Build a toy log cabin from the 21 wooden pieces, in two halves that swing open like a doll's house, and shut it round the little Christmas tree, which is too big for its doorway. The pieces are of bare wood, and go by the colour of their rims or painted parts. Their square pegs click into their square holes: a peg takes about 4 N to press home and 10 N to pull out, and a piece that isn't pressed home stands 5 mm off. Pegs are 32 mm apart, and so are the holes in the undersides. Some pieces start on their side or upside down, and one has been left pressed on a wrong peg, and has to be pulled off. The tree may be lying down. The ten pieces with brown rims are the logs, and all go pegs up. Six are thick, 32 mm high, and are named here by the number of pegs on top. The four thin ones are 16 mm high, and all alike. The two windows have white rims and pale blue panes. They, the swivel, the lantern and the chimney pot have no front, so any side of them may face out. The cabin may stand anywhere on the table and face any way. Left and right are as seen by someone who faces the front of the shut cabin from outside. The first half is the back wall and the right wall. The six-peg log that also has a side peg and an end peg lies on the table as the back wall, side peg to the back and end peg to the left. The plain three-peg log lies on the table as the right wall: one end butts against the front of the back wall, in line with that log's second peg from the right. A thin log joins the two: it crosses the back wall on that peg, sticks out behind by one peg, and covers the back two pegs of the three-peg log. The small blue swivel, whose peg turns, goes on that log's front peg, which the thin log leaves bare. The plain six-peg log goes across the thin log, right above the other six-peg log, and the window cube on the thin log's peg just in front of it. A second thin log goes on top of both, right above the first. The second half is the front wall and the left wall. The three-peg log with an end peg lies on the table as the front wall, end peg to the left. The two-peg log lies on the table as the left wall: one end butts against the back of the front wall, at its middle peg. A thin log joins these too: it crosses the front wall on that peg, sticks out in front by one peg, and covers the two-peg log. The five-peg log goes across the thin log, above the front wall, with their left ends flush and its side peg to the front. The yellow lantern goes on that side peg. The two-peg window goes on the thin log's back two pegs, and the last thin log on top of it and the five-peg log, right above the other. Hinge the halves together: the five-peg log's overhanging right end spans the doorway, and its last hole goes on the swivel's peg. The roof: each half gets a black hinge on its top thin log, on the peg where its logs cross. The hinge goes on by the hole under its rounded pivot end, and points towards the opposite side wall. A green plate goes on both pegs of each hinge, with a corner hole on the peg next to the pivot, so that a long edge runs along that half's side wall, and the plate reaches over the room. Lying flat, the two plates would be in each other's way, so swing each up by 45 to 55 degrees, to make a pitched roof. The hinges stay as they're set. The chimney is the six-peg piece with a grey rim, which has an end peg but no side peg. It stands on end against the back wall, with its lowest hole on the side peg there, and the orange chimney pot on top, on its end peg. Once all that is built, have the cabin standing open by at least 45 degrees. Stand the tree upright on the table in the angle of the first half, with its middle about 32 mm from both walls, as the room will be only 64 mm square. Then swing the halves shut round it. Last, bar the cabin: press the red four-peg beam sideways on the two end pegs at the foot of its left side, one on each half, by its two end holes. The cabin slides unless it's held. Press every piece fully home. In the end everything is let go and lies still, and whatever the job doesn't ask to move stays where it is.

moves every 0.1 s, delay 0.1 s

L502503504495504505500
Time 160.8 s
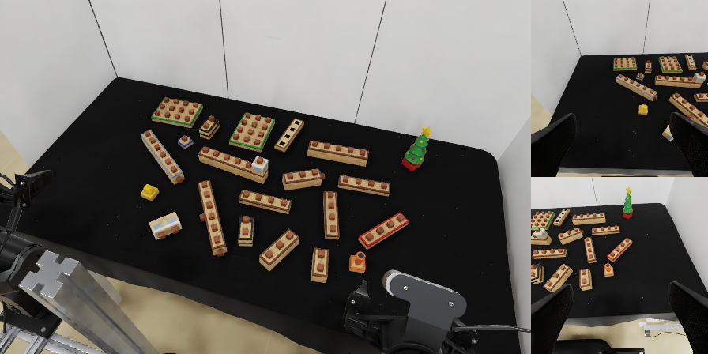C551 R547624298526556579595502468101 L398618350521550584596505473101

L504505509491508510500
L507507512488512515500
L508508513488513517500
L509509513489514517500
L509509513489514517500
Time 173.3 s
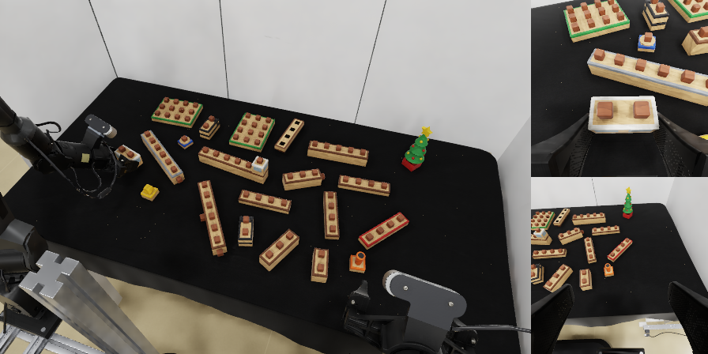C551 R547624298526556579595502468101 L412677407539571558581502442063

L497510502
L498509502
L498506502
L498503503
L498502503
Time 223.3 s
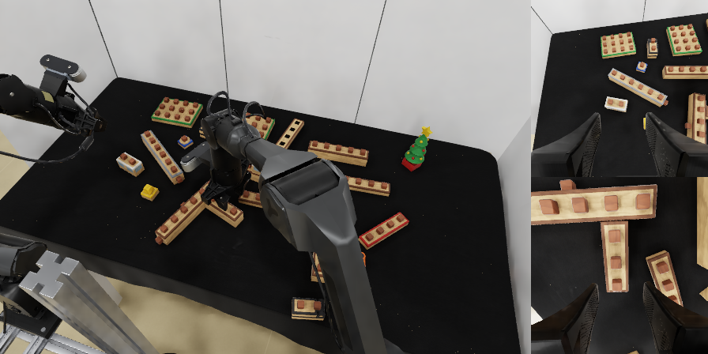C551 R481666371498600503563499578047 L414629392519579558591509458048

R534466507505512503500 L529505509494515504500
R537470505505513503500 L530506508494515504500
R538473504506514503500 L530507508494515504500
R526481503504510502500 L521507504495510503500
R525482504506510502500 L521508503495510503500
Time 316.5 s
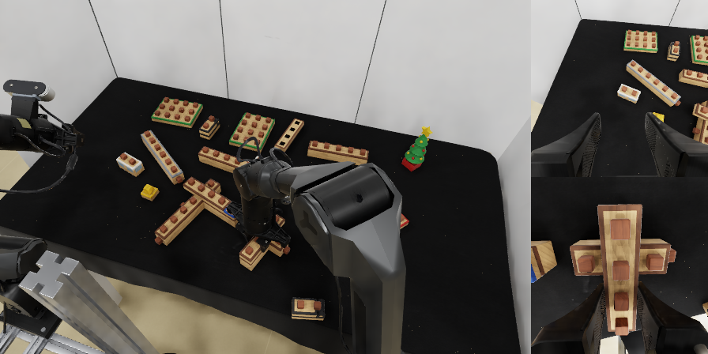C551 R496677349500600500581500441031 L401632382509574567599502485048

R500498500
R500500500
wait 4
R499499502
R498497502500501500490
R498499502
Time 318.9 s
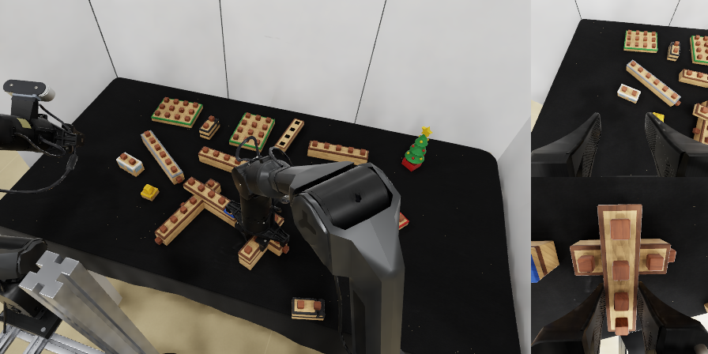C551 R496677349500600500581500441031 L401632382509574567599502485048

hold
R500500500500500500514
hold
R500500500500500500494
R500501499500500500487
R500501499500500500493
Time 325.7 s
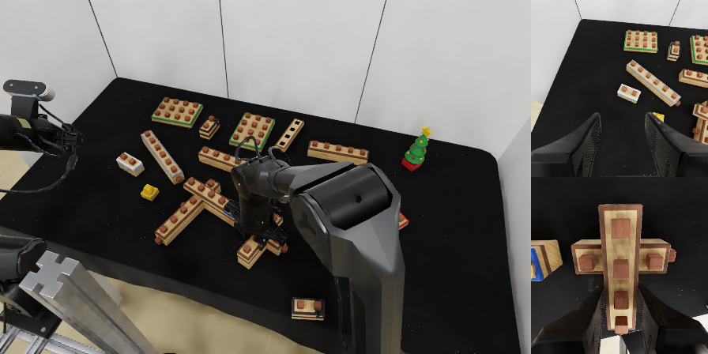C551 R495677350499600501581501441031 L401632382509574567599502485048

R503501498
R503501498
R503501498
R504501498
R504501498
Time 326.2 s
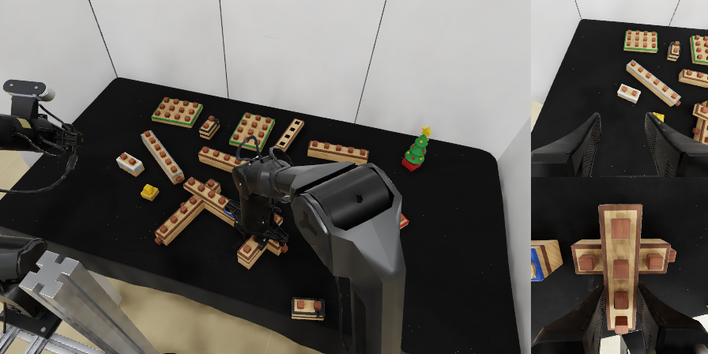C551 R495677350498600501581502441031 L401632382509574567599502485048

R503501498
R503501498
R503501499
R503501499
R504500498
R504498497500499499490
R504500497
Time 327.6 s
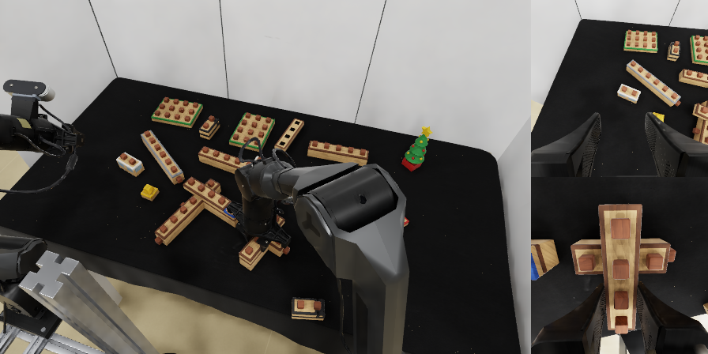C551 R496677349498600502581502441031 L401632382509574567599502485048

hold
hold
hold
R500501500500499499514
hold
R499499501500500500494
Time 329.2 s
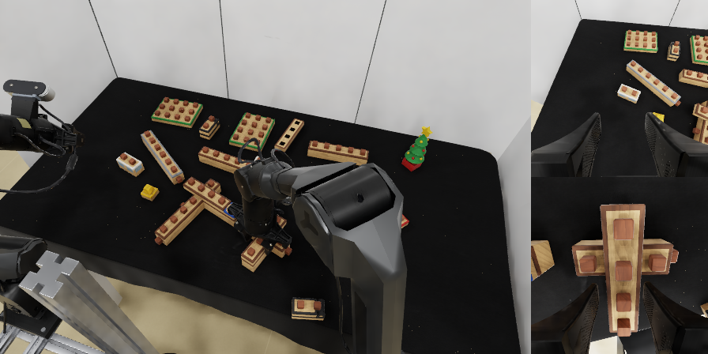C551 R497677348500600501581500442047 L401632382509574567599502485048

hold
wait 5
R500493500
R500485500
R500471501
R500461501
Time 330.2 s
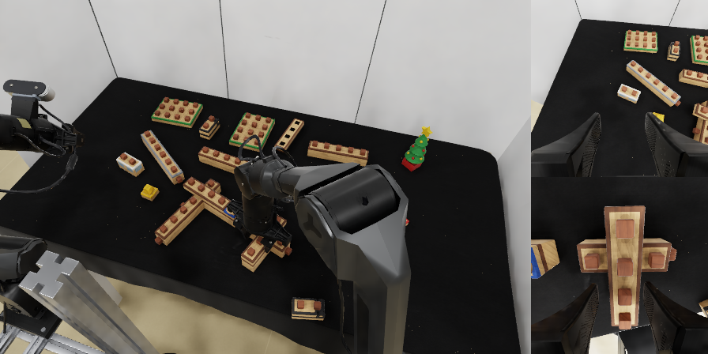C551 R497673349499600502581501442047 L401632382509574567599502485048

R501463498
R503469496
R503487495
R502499497
R501506499
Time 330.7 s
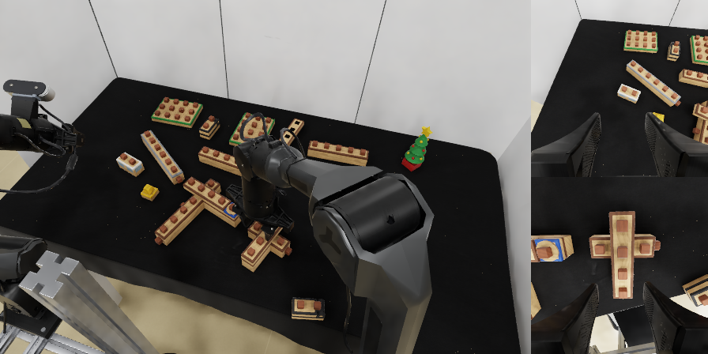C551 R497663349499600502581502441047 L401632382509574567599502485048

R501509499
R501512498
R502514498
R501513498
R501511499
R501508499
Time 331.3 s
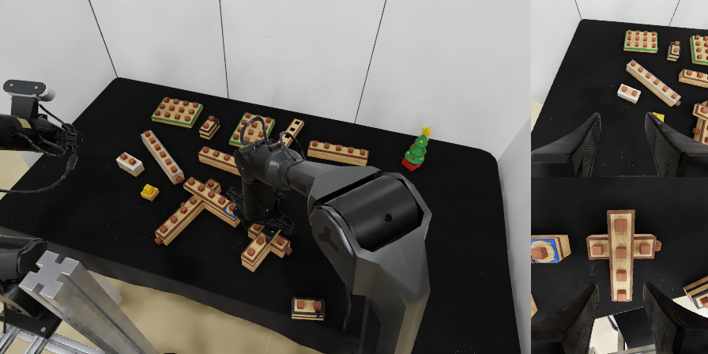C551 R497665348499600502581502442047 L401632382509574567599502485048

R501507499
R501507499
R501507499
R501505499
R501503499
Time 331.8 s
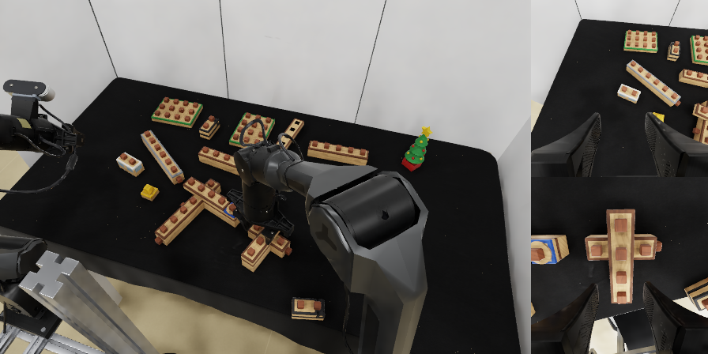C551 R497666348500600501581501442047 L401632382509574567599502485048

hold
hold
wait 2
R500508500
R499515501
R499518501
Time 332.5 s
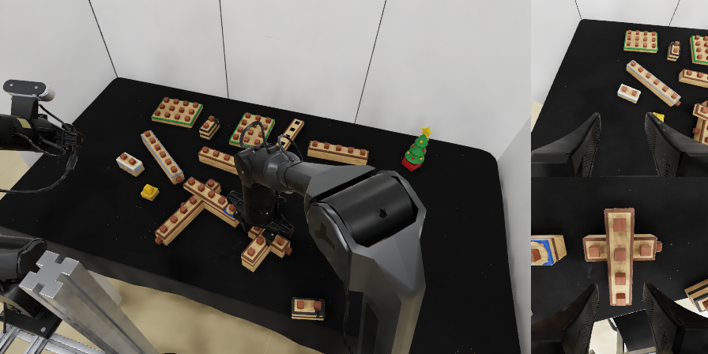C551 R497670348500600500581500442047 L401632382509574567599502485048

R499515501
R499512501
R500510501
R500509500
R500508500
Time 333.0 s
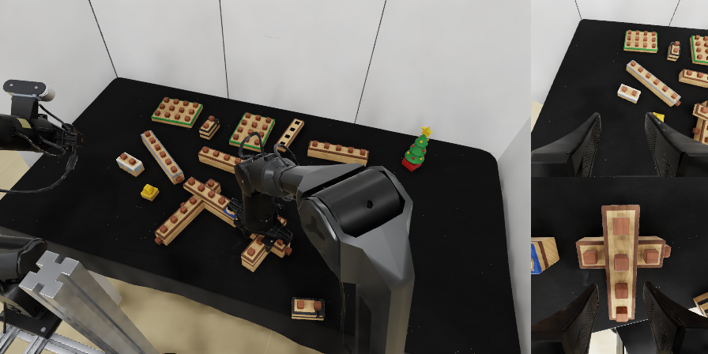C551 R497674348500600500581500442047 L401632382509574567599502485048

R500507500
R500507500
R500506500
R500504500
hold
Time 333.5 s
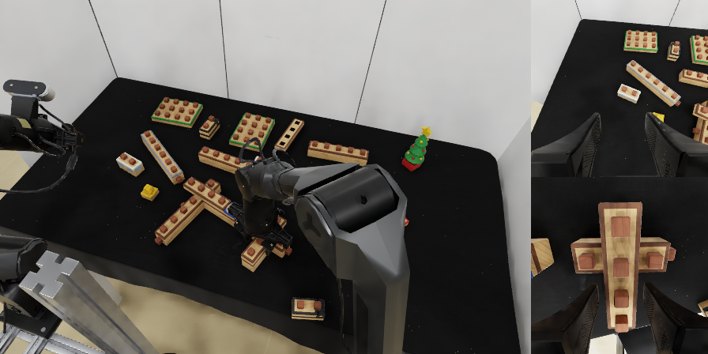C551 R497677348500600500581501442047 L401632382509574567599502485048

R500500500500501500460
R500500500500501500460
R500500500500501500467
R500500500500501500469
R500500500500500500470
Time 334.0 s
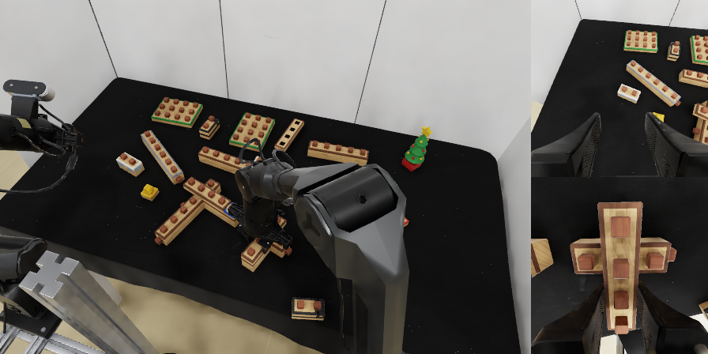C551 R497677348500600500581501442031 L401632382509574567599502485048

R500500500500500500470
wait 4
R498499501499501500490
R495497502
R495499502
R496500503
R497500502
R497500502
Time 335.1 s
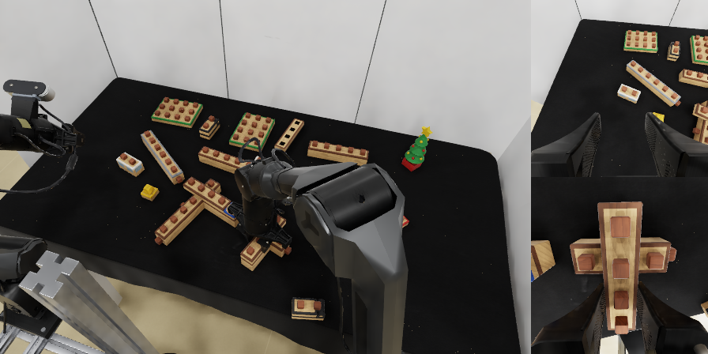C551 R497677348500600500581501441031 L401632382509574567599502485048

R497500502
R497500502
R498500501
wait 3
R498498500500498500490
R498497499500496500490
R498499499500497500490
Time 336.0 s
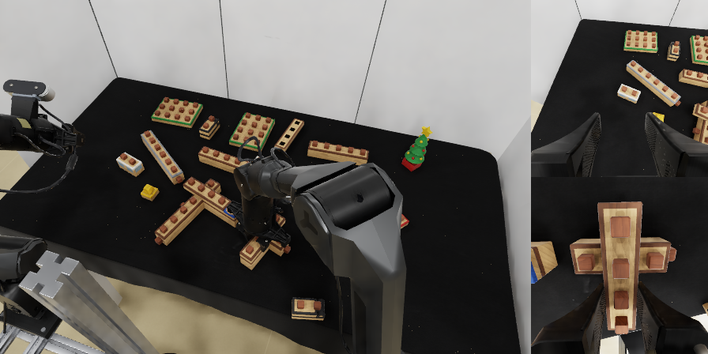C551 R496677349500600500581501441031 L401632382509574567599502485048

R499500499
hold
hold
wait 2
R499500499500498500507
hold
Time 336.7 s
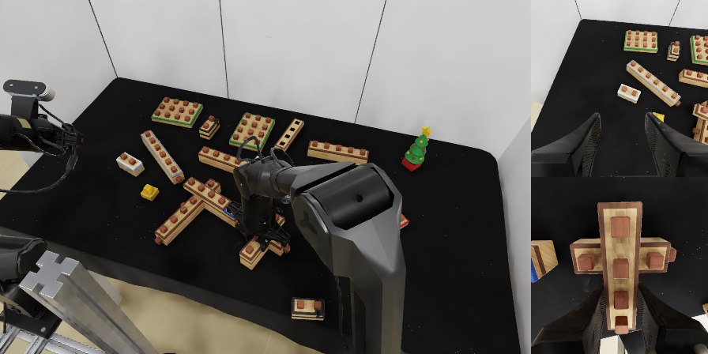C551 R496677349500600500582500442031 L401632382509574567599502485048

hold
hold
hold
R500500499500500500514
hold
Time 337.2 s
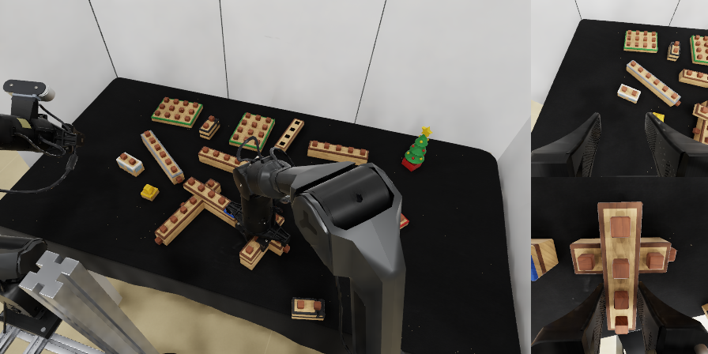C551 R496677349500600500582500443036 L401632382509574567599502485048

R500500500500500500494
R502500500500501500487
R502500500500501500493
hold
hold
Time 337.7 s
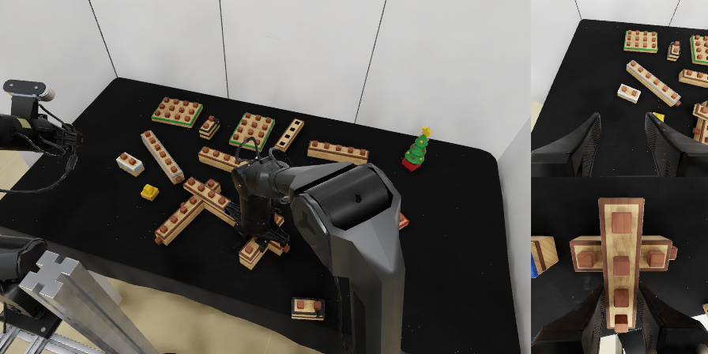C551 R495677349500600500582500443032 L401632382509574567599502485048

hold
R501500500500500500516
R501500500500500500516
R501500500500500500508
hold
hold
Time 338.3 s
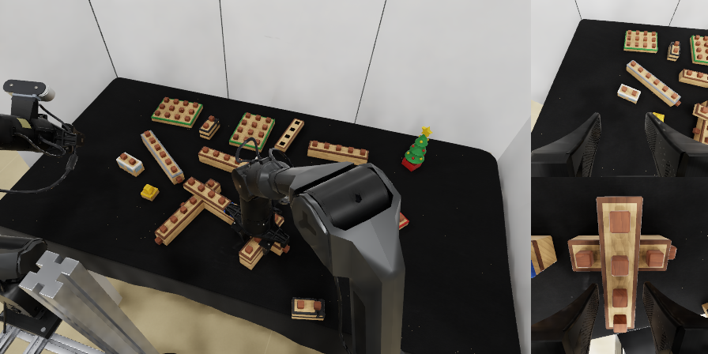C551 R496677348500600500582500443047 L401632382509574567599502485048

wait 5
R499489501
R499479502
R500463509502499500500
R502451516504498501500
R507458527506497501500
R511471535508496500500
R514481540509495499500
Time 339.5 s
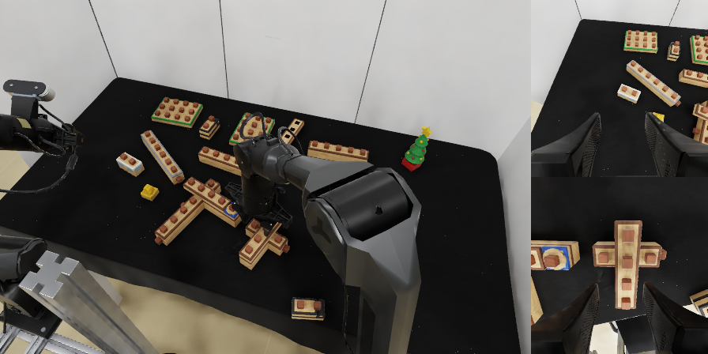C551 R497663356497600505583505445047 L401632382509574567599502485048

R517488542509494498500
R520494543509493497500
R521497544509493497500
R514498531507495498500
R514497532508495498505
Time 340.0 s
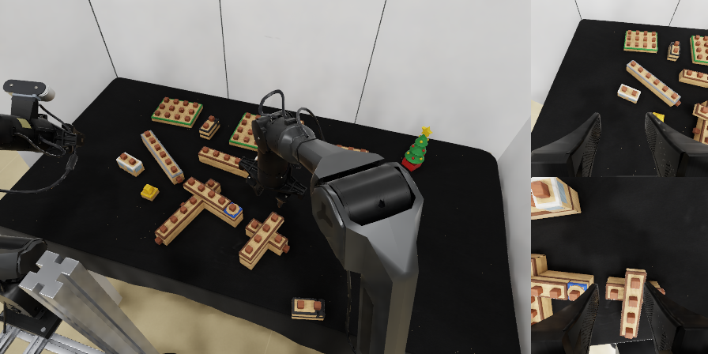C551 R504661370498599514587509451047 L401632382509574567599502485048

R517497536509495497505
R521497543510494496500
R516498533508495497500
R517498532508495497500
R520497534509495496500
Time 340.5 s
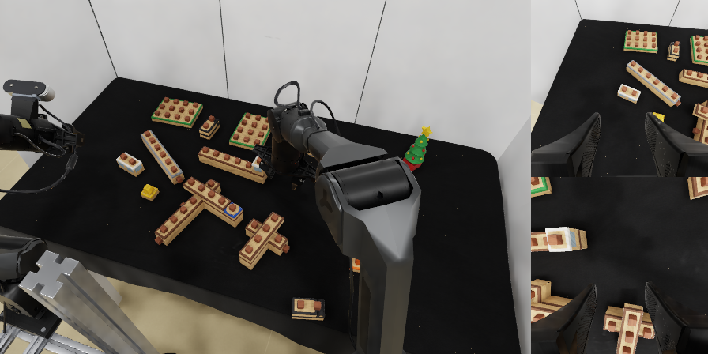C551 R511661381500597522590510457051 L401632382509574567599502485048

R525496540511494495500
R519496531509496496500
R520496530508495496500
R523496533509495495500
R528495538510494494500
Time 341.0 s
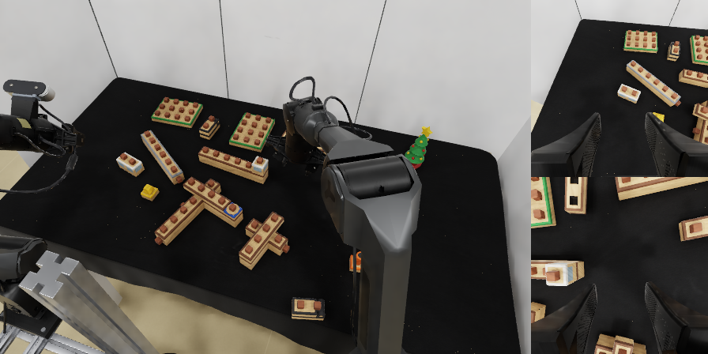C551 R521661394503595532593510464051 L401632382509574567599502485048

R521495529508496495500
R523495527508496495500
R527495529508495494500
R531494534510494493500
R524494527508496494500
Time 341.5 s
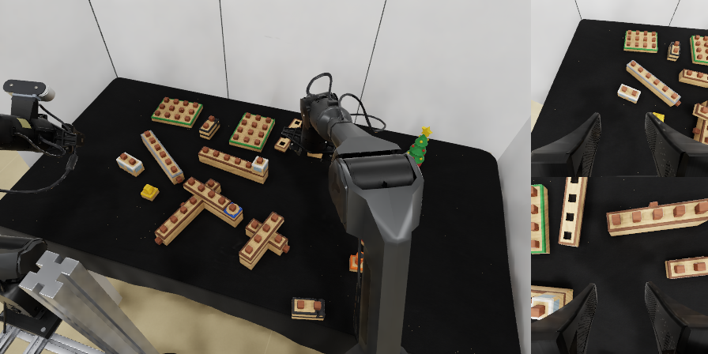C551 R531661404506591540595507469051 L401632382509574567599502485048

R523496525507496494500
R522498525507496494500
R522498526507496494500
R522498523507496494500
R517497519506497495500
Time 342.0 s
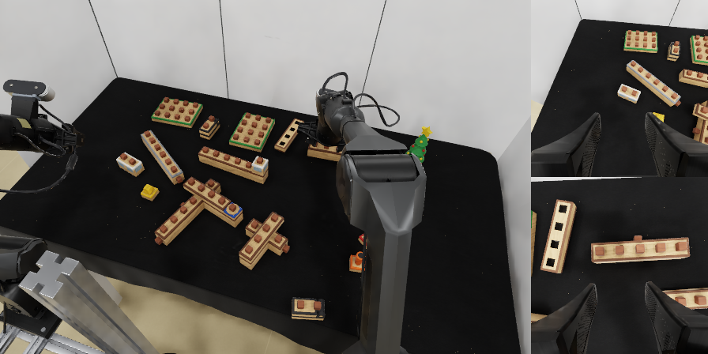C551 R539663410510589545596503473051 L401632382509574567599502485048

R511500517505497496500
R506502515504498497500
R504503513503499498500
R503502512503499499500
R504501512503499499500
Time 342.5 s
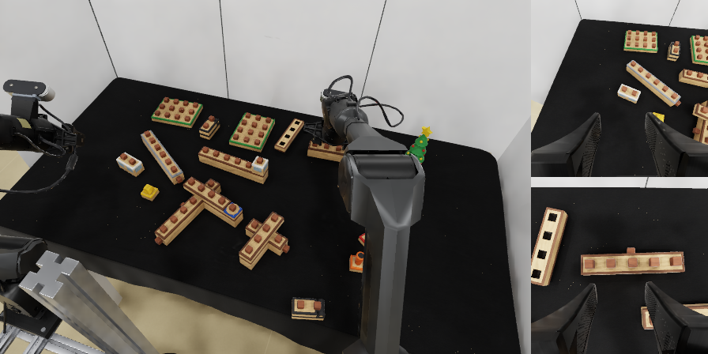C551 R542666414511588546597501474051 L401632382509574567599502485048

R503501512503499499500
R503502512503499499500
R501500510503499499500
R501497509503499499500
R500495508504499499500
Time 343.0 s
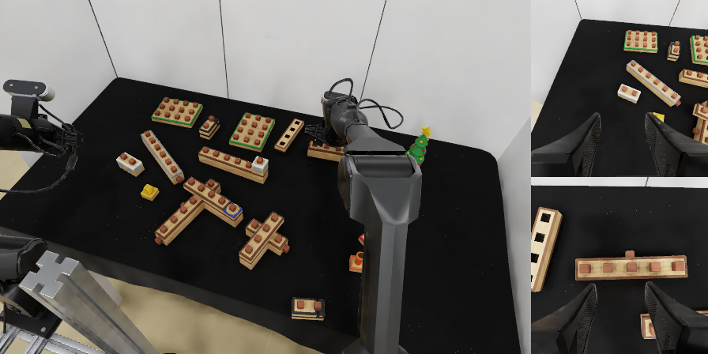C551 R543668415511588546597501474051 L401632382509574567599502485048

R500494508504499499500
R500494507503499499500
R501495506
R501496505
R500497503
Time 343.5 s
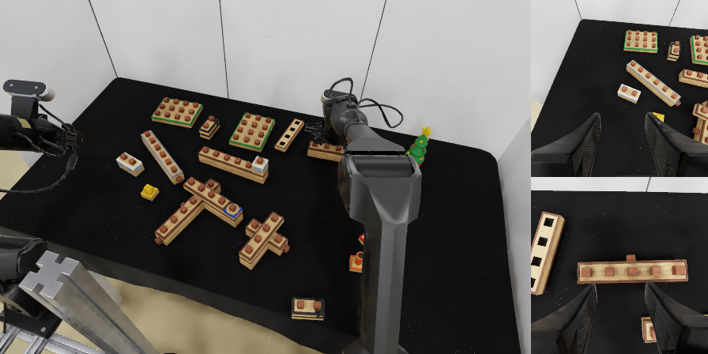C551 R543667417511587548597501475051 L401632382509574567599502485048

R500499502
hold
hold
hold
hold
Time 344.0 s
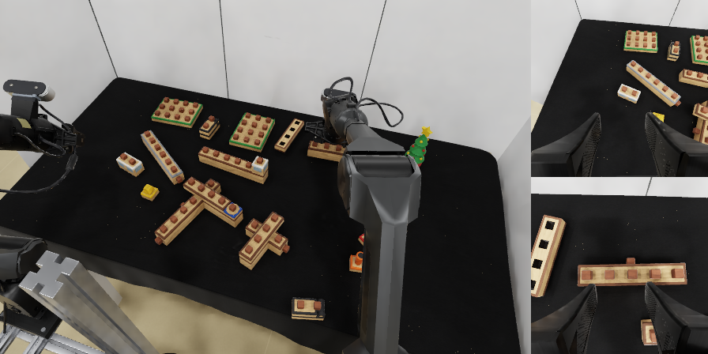C551 R543667417512586549597501475051 L401632382509574567599502485048

R501507504
R502513507
R503516508
R504513506
R504510505
R503507505
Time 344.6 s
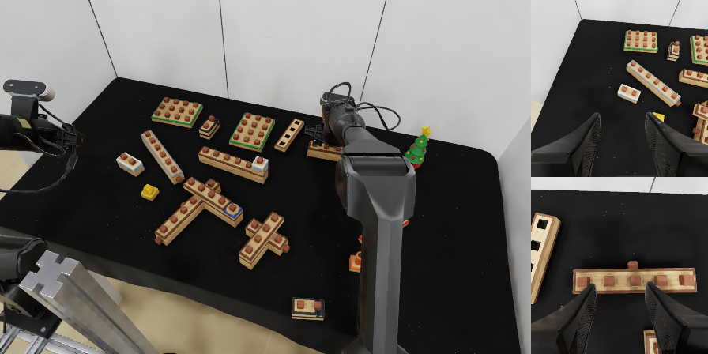C551 R544672420512587549597501476051 L401632382509574567599502485048

R502507505
R502507504
R502507503
R502506503
R502505503
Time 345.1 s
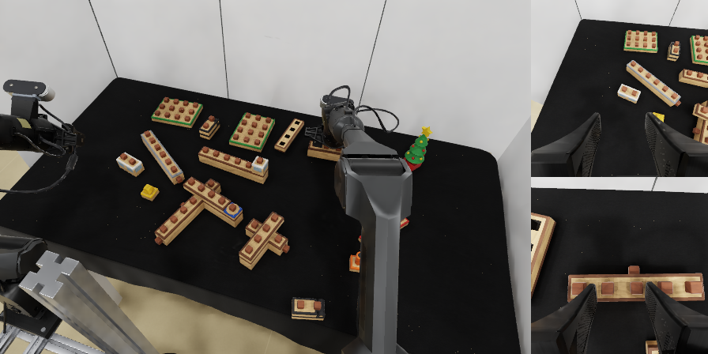C551 R544675421512587549597501476051 L401632382509574567599502485048

R502503502
R501501501
hold
hold
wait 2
R501500500500501500460
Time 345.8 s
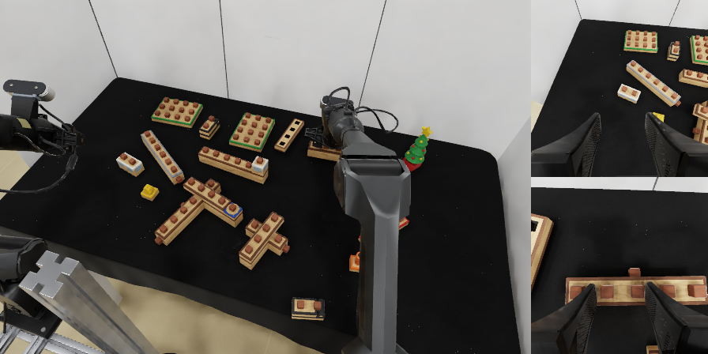C551 R544676422512586549597501476051 L401632382509574567599502485048

R501500500500501500460
R501500499500501500460
R501500499500501500460
R501500500500501500460
R500500500
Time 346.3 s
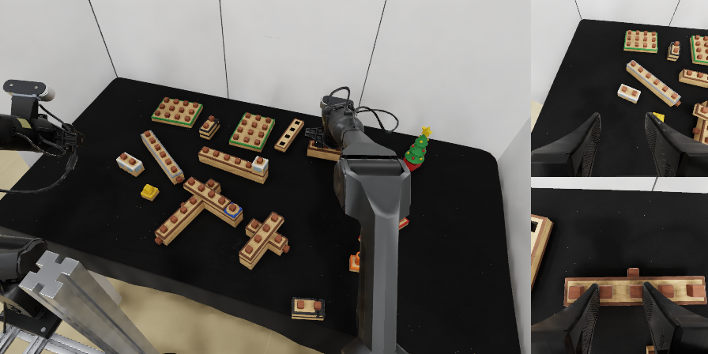C551 R544676422512586549597500476045 L401632382509574567599502485048

hold
hold
hold
R500489500 L508509503500503499500
R500478500 L517517507499506497500
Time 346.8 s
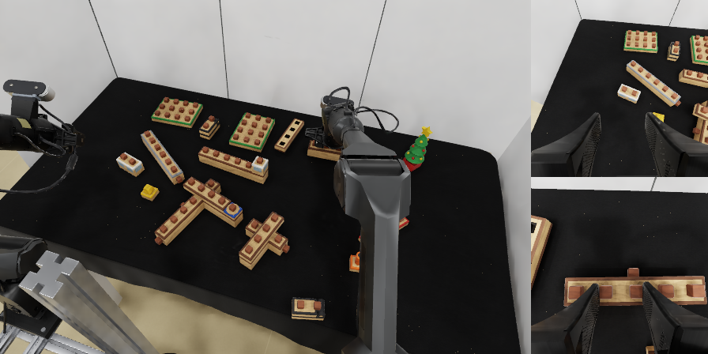C551 R545675422512587549597500475045 L402632383510574567599502484048

R493469497 L525526508500508496500
R486461495499500501490 L530533506499509495500
R480457493499501502490 L531536505499508495500
R481466495 L522526503500506496500
R475472490499501503490 L521527500500505497500
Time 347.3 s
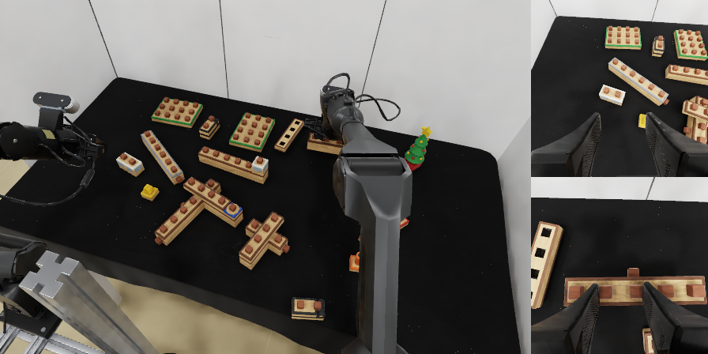C551 R541664420513588547596500474045 L412643385521573565596497473048

R469475486499502503490 L522531496499506497500
R463475481498503503490 L525537493499506497500
R469481484498502502490 L518529495499504498500
R471483481497502501490 L514528492500504500500
R471484477497503501490 L512532488500504501500
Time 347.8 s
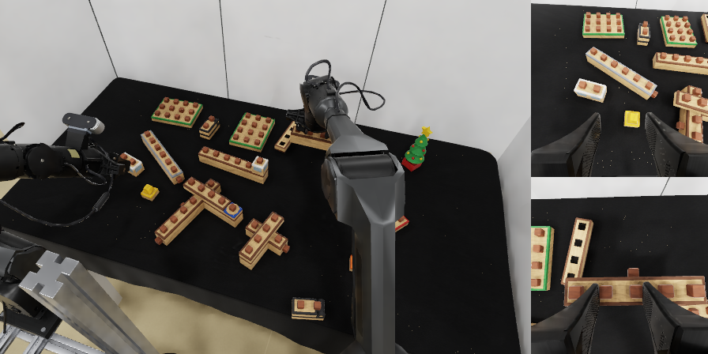C551 R529657415512589544595502470045 L420656383527573562594495466048

R469482473496504501490 L512537484501505502500
R474484479497503501490 L508528488501503501500
R474485478498503500490 L503524490502502502500
R474486474497504500490 L500523489502502504500
R471485469497505500490 L498527487503503505500
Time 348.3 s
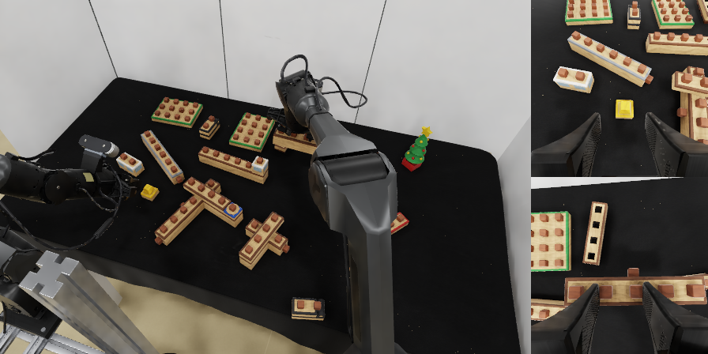C551 R519653408513590541594502465045 L423666379528573562592498461048

R477487475498504500490 L497520490502502504500
R477488473498504499490 L500517497503502502500
R477490469498505499490 L503517503503502500500
R475491464498506498490 L505519505503502499500
R480492472499505499490 L505514503502502498500
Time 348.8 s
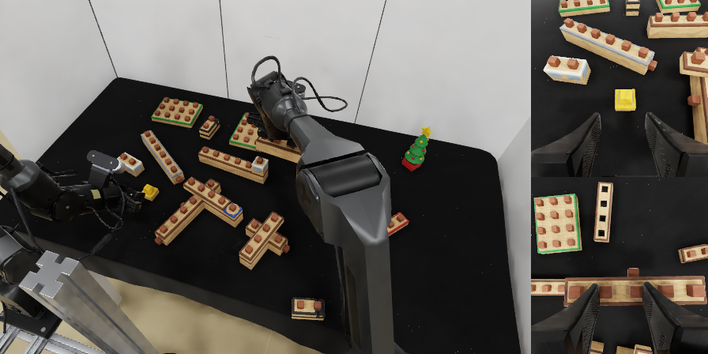C551 R508649397516591539591501459045 L424674379527571564591503458048

R481494471499505499490 L502507500
R481496466500506498490 L499504497
R480497461500507498490 L498503496
R484497469500505498490 L497503496
R487499468500505498490 L497503495
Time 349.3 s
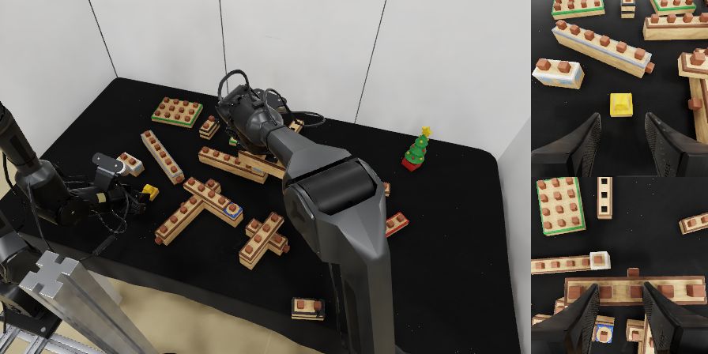C551 R498648386520590539588501452045 L425675380530570565590502457048

R488502464501505497490 L497503495
R487504459502507497490 L497503496
R489502468502505497490 L498502498
R492505470503504498490
R495507470503504498490
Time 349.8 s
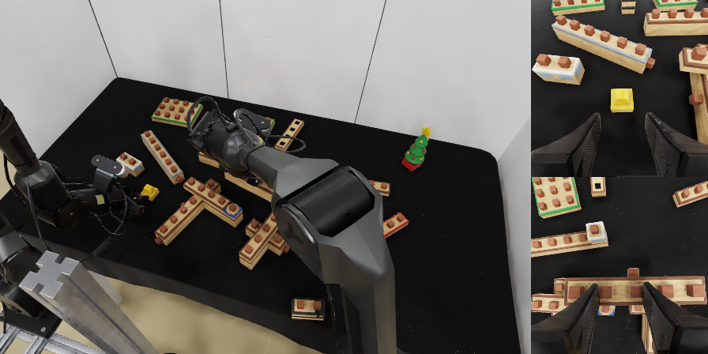C551 R493651372525588539584500446045 L425676379529571565590502457048

R496509470503504498490
R494507475503503499490
R495504481503502499490
R498506488
R500507493
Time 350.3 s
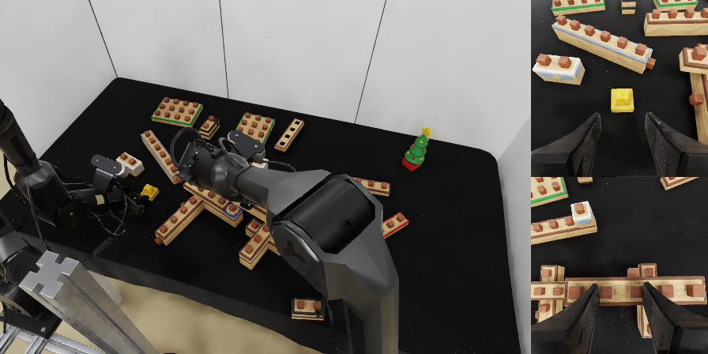C551 R491654364528587541582501442045 L425676379529571565590502457048

R501508496
R501509497
R501510496
R501511496
R502512495
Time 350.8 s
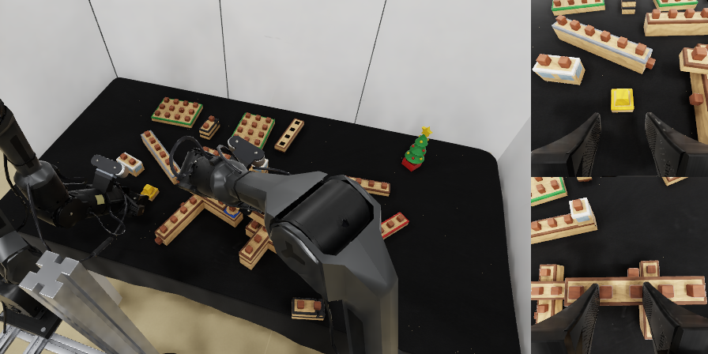C551 R491657364527586542581503442045 L425676379529571565590502457048

R502509496
R502506496
R502504496
R502504496
R502504496
R502504496
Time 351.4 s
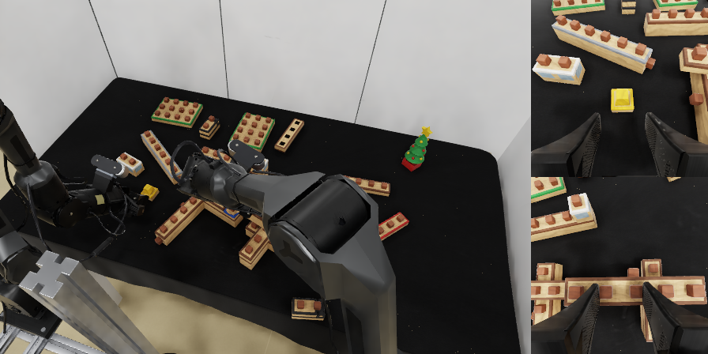C551 R491658363527586543582502442045 L425676379529571565590502457048

R501503497
R501501498
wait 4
R500502500
R500505500
R500506500
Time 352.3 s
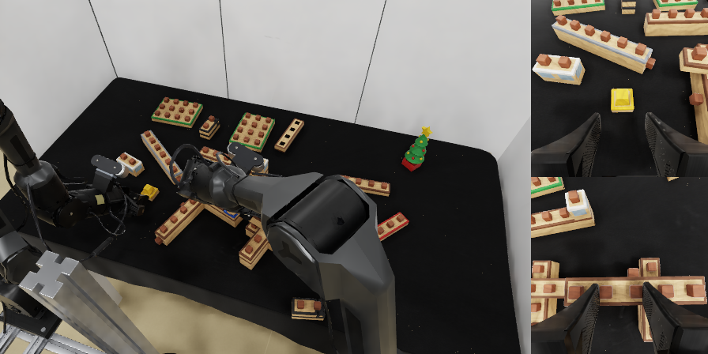C551 R491660363528586542582501443045 L425676379529571565590502457048

R500505500
R499504500
R498502501
R498502501
R498501501
